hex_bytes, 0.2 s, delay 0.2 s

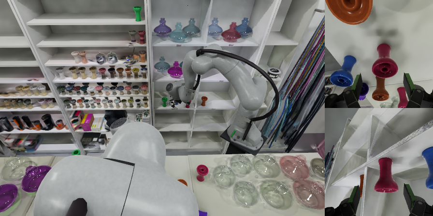R 214 1045 1317, 46 78 42, -70 3 72, 81. L -66 808 465, 28 96 -5, 17 0 98, 79. Camera 1136, 0 65 76, 100 0 0

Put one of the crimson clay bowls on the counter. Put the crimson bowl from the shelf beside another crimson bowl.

7FE7FF7FA80080080011880380580E800800800176
